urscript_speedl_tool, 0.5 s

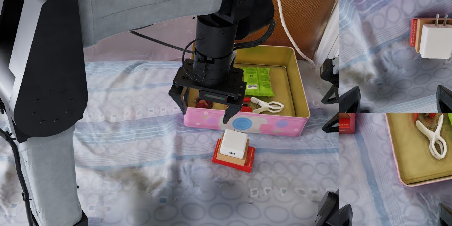R 338 443 406, -51 85 17, 32 0 95, 81. L 67 389 359, 0 100 0, 95 0 -31, 75. Camera 548, 0 74 67, 100 0 0

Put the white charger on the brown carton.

speedl(in_tool([0.000, 0.000, 0.000, 0.00, 0.00, 0.00]), a=5) # right
rq_move(44) # right
speedl(in_tool([-0.007, -0.019, -0.012, 0.00, 0.00, 0.00]), a=5) # left
rq_move(61) # left
